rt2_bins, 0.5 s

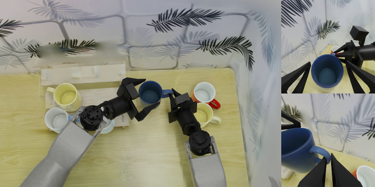R 553 -154 171, 89 32 -32, 34 -94 0, 11. L 542 -75 230, 41 -87 -28, -90 -43 2, 89. Camera 252 -27 1292, 26 -2 -96, -5 -100 0

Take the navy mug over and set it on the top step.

0 128 128 128 128 128 128 255 131 123 120 128 129 127 67
